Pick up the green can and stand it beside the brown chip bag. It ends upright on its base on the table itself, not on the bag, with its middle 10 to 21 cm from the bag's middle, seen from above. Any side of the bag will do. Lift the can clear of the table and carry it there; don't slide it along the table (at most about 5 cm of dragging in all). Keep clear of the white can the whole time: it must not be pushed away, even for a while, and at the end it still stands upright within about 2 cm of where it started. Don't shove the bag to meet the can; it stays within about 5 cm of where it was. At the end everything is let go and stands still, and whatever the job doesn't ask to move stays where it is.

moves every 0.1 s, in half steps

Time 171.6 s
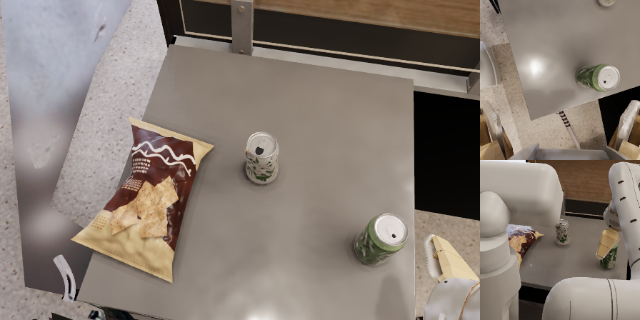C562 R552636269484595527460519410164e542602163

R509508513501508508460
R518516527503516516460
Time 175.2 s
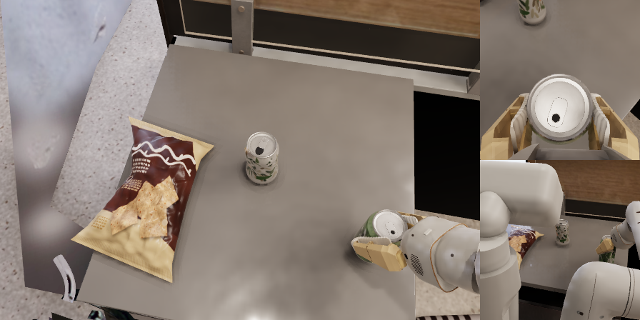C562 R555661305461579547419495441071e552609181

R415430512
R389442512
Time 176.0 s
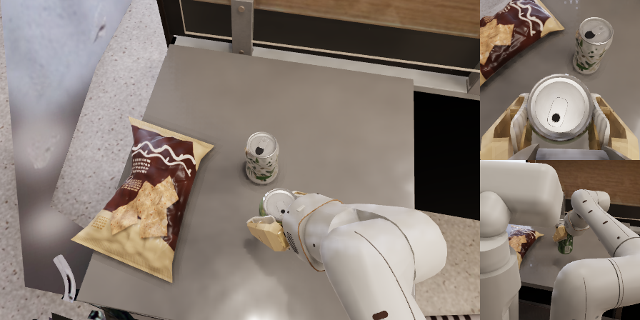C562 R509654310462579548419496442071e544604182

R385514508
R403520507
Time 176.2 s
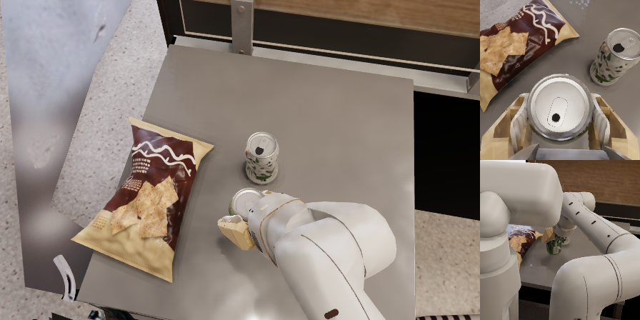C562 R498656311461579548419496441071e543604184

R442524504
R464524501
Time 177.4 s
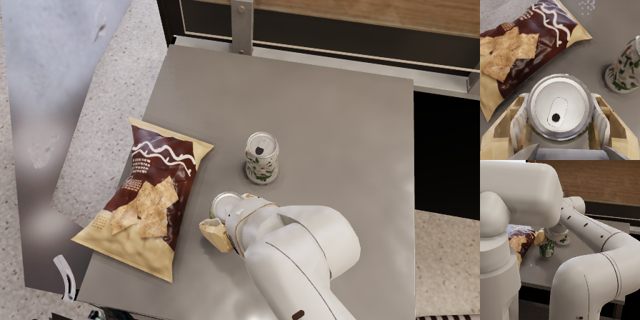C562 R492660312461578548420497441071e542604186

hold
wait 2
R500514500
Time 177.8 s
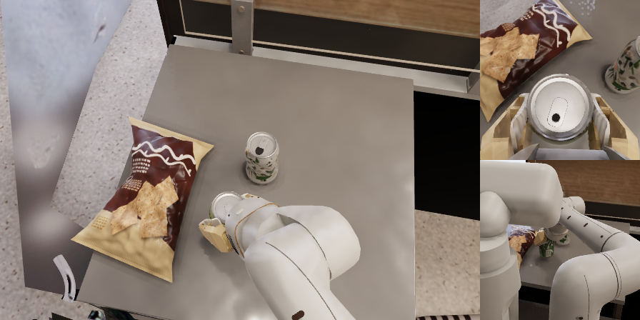C562 R491660312461578549420497440071e542604186

R500526500
R502534498
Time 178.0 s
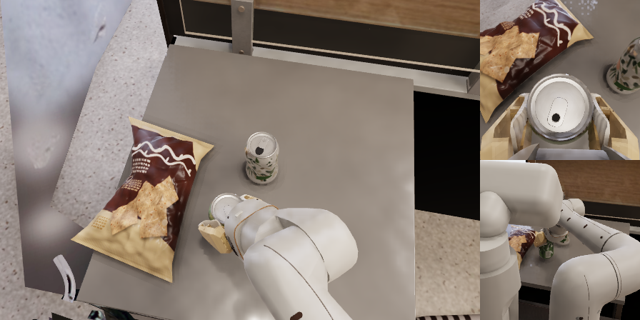C562 R491662312461578549420497440071e542604186

R504530500
R502522500
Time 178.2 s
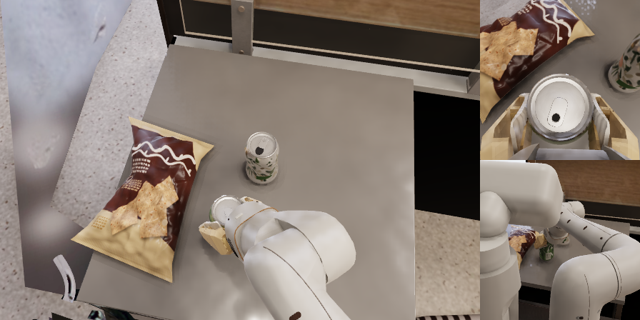C562 R491664312461578549420497440071e542604186

R502518498
R502512498
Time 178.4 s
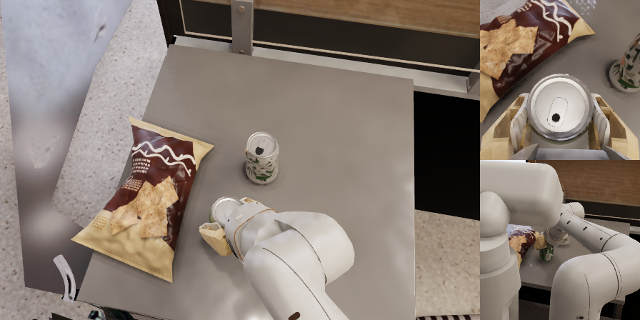C562 R491665312461578549420497440071e542604186

R504508498
R502506500
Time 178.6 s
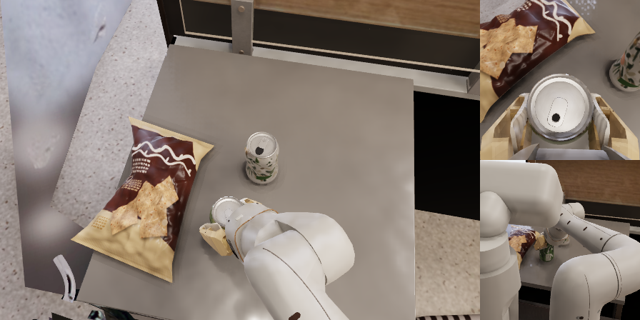C562 R491666312461578549420497440071e542604186

R502506500
R502506500
R502504500
R502504500
R502504500
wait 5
R500502498500500500529
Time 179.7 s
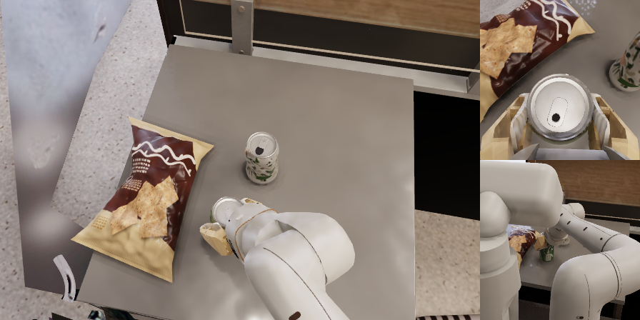C562 R491666312461578549420497441073e543604186

R500502498500500500529
R500502498500500500523
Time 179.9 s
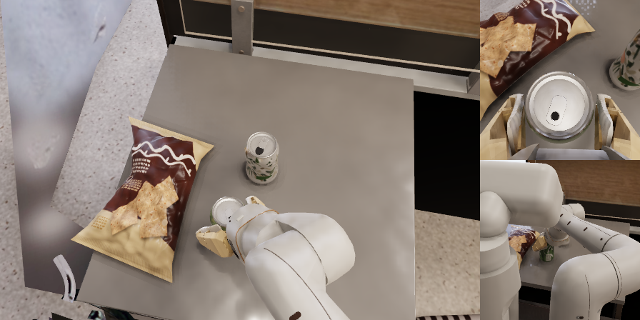C562 R492666312461578548420497441096e543604186

R498498500500500500505
hold
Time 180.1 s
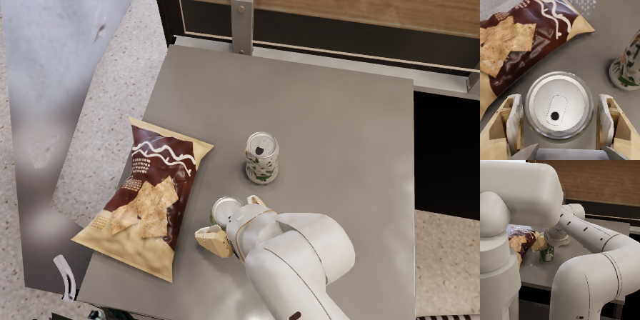C562 R492666312461578548420497441098e543604186

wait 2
R507482490
R514466479
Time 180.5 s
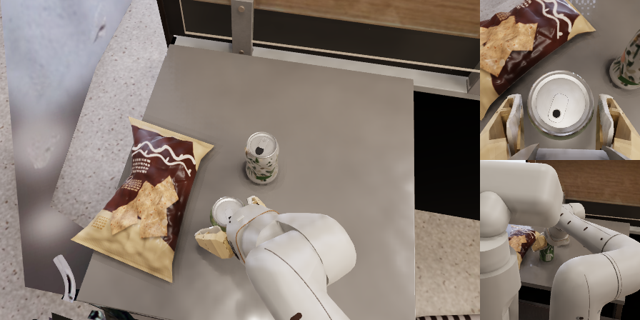C562 R492665310461579548420496440098e542604185

R524438468
R533420460
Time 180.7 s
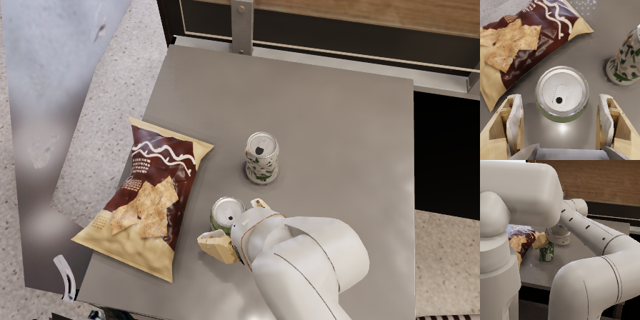C562 R494659307461579547420496440098e542603181

R535406460
R533404462
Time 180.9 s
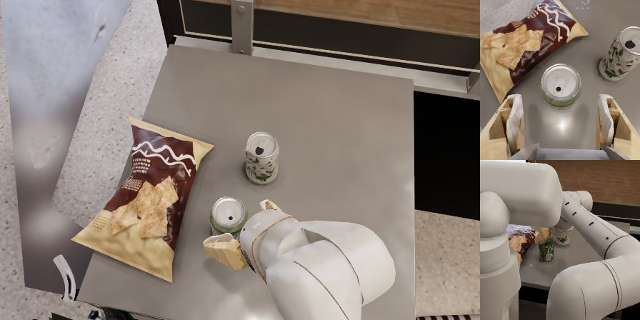C562 R498650303461579548420496440098e542603176

R524416470
R520430475
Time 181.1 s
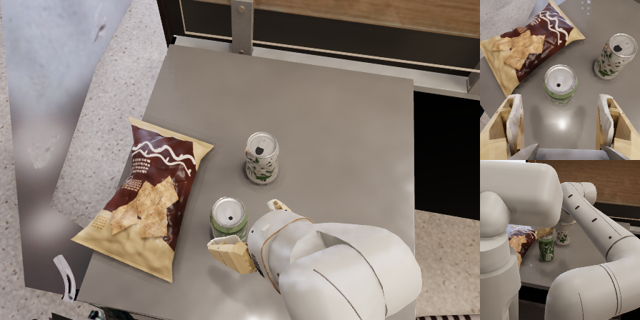C562 R500642300461579548420496440098e541602173

R511460487
R506484496
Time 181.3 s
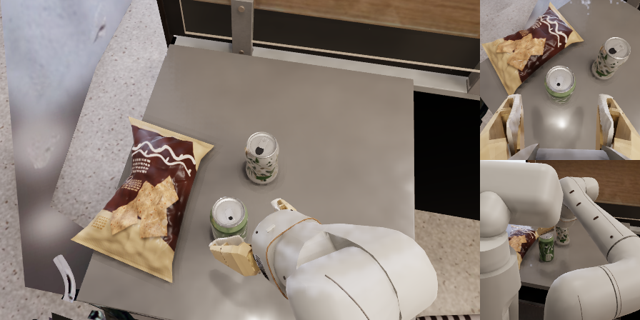C562 R501638299461578548420497441098e541602172

hold
hold
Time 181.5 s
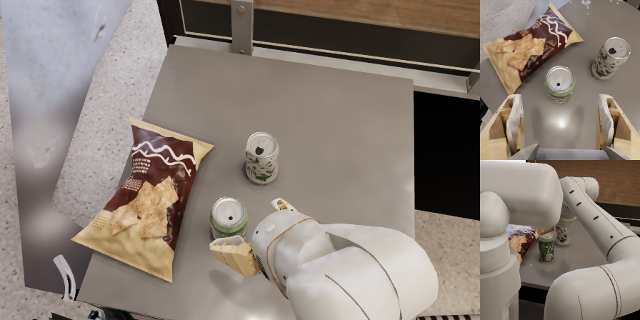C562 R501638299461578548420497441098e541602172

hold
hold
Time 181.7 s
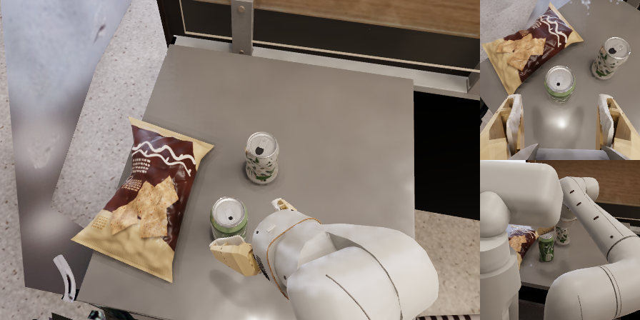C562 R501638299461578548420497441098e541602172

hold
hold
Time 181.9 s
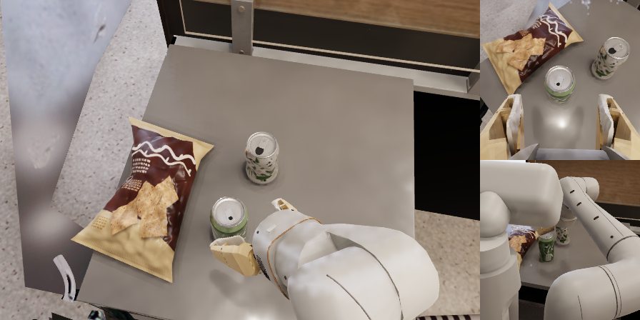C562 R501638299461578548420497441098e541602172

hold
hold
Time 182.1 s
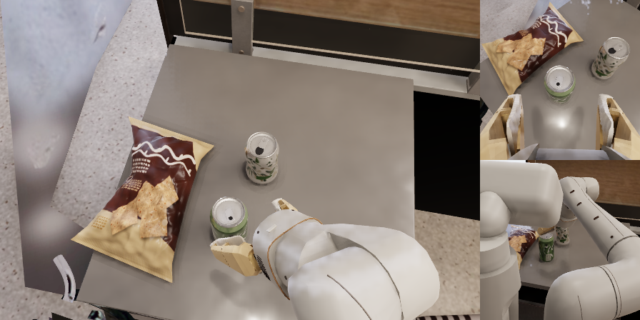C562 R501638299461578548420497441098e541602172

hold
hold
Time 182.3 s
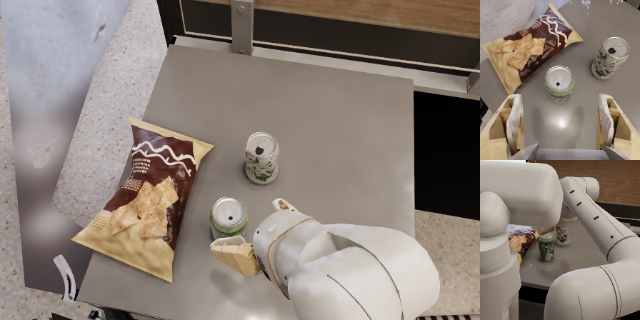C562 R501638299461578548420497441098e541602172

hold
hold
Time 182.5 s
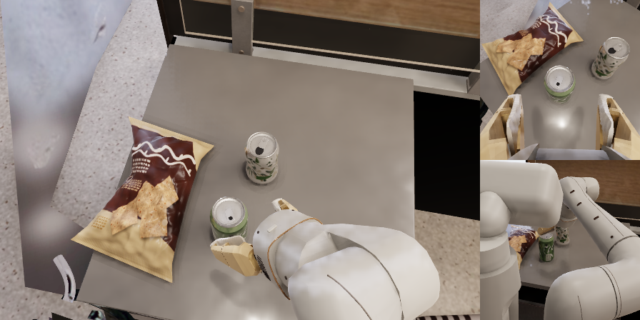C562 R501638299461578548420497441098e541602172

done
